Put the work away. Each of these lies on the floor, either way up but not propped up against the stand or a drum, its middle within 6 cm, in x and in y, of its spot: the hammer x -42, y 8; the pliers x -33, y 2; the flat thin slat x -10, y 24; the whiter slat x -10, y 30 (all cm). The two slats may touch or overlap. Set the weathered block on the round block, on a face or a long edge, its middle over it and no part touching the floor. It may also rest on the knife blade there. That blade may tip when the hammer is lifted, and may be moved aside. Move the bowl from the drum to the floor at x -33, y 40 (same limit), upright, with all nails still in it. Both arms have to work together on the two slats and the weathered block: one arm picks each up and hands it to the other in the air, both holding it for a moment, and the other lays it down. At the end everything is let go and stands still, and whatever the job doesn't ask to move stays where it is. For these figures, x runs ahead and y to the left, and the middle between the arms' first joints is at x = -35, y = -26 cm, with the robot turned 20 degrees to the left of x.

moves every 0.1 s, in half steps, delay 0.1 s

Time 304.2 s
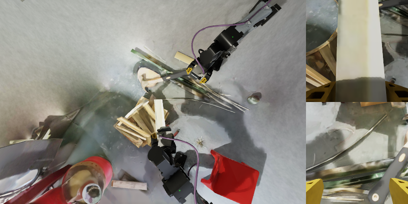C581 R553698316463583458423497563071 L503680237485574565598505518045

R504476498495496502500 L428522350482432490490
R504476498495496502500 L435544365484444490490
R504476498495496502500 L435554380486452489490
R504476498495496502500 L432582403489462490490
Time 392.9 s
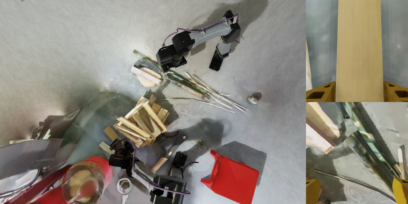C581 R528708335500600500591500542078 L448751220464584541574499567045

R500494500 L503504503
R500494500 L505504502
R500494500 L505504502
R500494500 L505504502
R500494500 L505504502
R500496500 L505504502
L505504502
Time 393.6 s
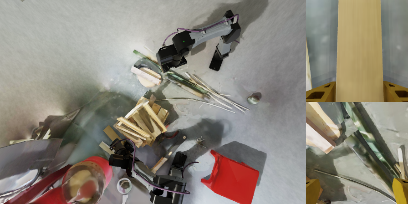C581 R528707335499600500591501541078 L448751221463583542574499567045

L507504501
L506504499
L506504499
L506504499501500497514
L506504499501500497512
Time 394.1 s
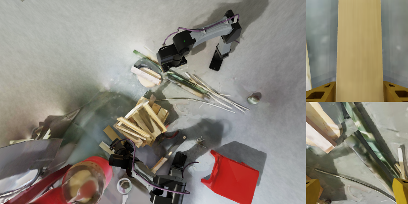C581 R528707335499600499591502541078 L448751221463583542574499567045

L506504499501500497511
L506504499
L506504499
L506504499
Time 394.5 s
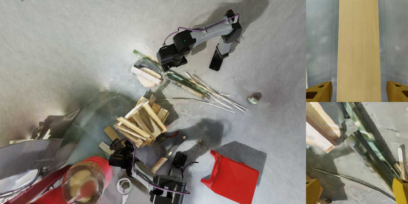C581 R529707335499600499591501541078 L448751221464583542574498567057

L507482490
L508462483
L512432473
L512400464
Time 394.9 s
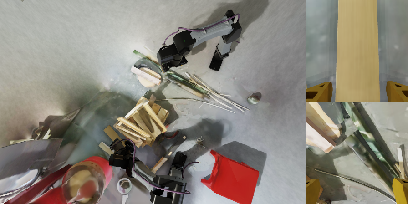C581 R528707335499600499591501541078 L450750220466584542574496568057

L509364457
L513350455500504504500
L529352452498506501500
L539360450498506495500
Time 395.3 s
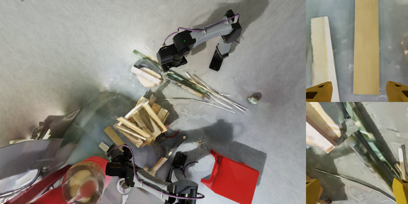C581 R528707335498600499591502541079 L448732214462582543572498569057

L547372453497506493500
L548380456497506493500
L550398464497508493500
L546410471499508494500
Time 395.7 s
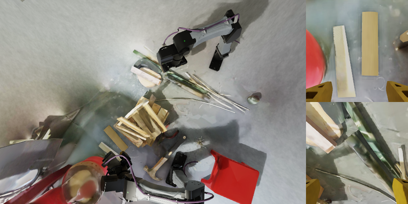C581 R528707335498600499591502541079 L449713207461582542572499569057

L542428477499506494500
L540438482498506496500
L534454489
L527464492
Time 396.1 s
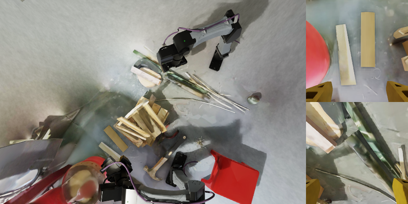C581 R528707335498600499591502541078 L452705204465584542573496568057

L524468494
L517468494
L515466495501502506500
L513464494501502506500
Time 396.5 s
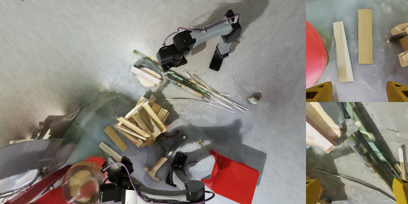C581 R528707335498600499591502541079 L454706204467584542574495568057

L513464494501502506500
L513466494501502506500
L513466494501502506500
L513466494501502506500
L513466494499502507500
L513466494499502507500
L513466494499502507500
L513466494499502507500
L513466494499502507500
L511468495501502506500
L507480497
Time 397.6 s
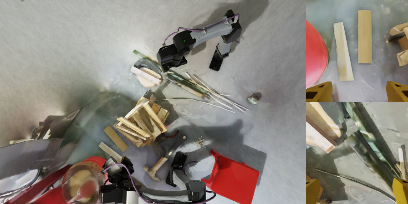C581 R528707335498600499591502541079 L454703204465584542574496567057

L504494500
L503502501
hold
hold
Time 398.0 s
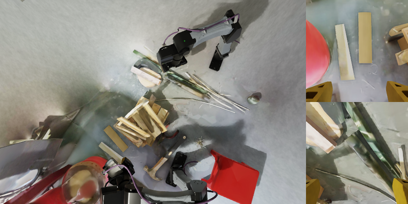C581 R528707335498600499591502541079 L455701203464583543574497567057

hold
hold
hold
hold
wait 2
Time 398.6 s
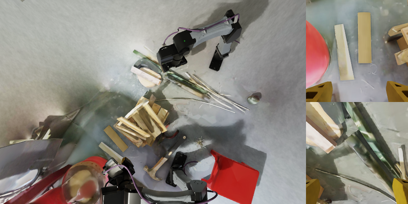C581 R528707335498600499591502541079 L455701203465583543574497567057

hold
hold
hold
hold
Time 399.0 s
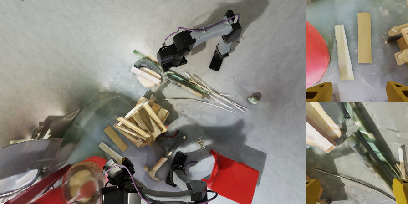C581 R528707335498600499591502541079 L455701203465583543574497567057

hold
